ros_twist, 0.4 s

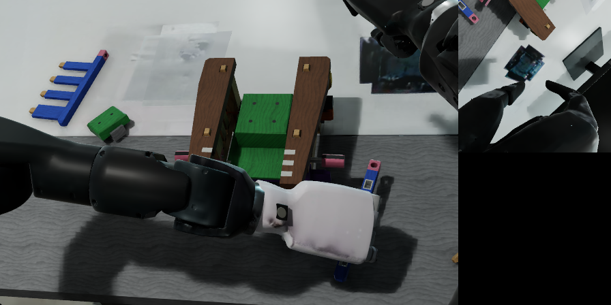R 487 -155 268, 55 13 -83, 59 64 49, 24, tips 3 90 173, 5 138 185, -7 91 119, -28 92 121, -46 95 119. L 345 -136 43, 30 -7 -95, -23 -97 -1, 13, tips 14 108 162, 16 147 169, 22 103 108, 41 105 108, 58 110 105. Camera -27 -184 720, 58 25 -77, 16 -97 -19

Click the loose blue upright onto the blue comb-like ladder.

right_twist: {linear: {x: 0.000, y: 0.000, z: 0.000}, angular: {x: 0.00, y: 0.00, z: 0.00}}
right_gripper: {position: 0.031}
right_thumb: {thumb_x: 0.000, thumb_y: 0.000, thumb_z: 0.000}
right_index: {index_x: 0.000, index_y: 0.000, index_z: 0.000}
right_middle: {middle_x: 0.000, middle_y: 0.000, middle_z: 0.000}
right_ring: {ring_x: 0.000, ring_y: 0.000, ring_z: 0.000}
right_little: {little_x: 0.000, little_y: 0.000, little_z: 0.000}
left_twist: {linear: {x: 0.001, y: -0.005, z: -0.040}, angular: {x: -0.02, y: 0.06, z: 0.02}}
left_gripper: {position: 0.000}
left_thumb: {thumb_x: 0.000, thumb_y: 0.000, thumb_z: 0.000}
left_index: {index_x: 0.000, index_y: 0.000, index_z: 0.000}
left_middle: {middle_x: 0.000, middle_y: 0.000, middle_z: 0.000}
left_ring: {ring_x: 0.000, ring_y: 0.000, ring_z: 0.000}
left_little: {little_x: 0.000, little_y: 0.000, little_z: 0.000}
